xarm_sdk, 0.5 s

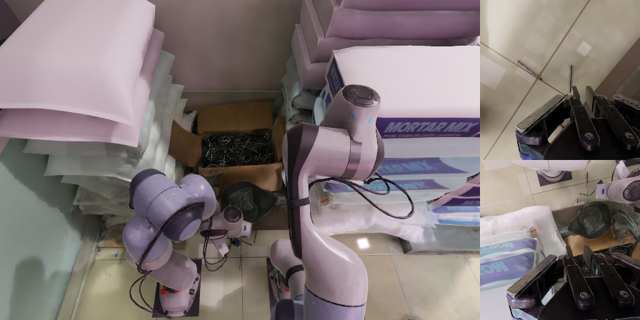R 203 -242 721, 9 -1 -100, 17 99 0, 24. L 172 20 120, 1 4 -100, 81 58 3, 18. Camera -176 0 1379, 54 -3 -84, -2 -100 2
right.set_servo_cartesian([202.8, -241.7, 720.5, 179.9, 5.4, 170.1])
right.set_gripper_position(230)
left.set_servo_cartesian([172.3, 19.9, 119.8, 178.3, -1.8, 125.4])
left.set_gripper_position(176)

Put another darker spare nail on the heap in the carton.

right.set_servo_cartesian([202.8, -241.8, 720.5, 179.9, 5.4, 170.2])
right.set_gripper_position(237)
left.set_servo_cartesian([169.7, 8.8, 47.4, 178.6, 0.5, 129.2])
left.set_gripper_position(177)
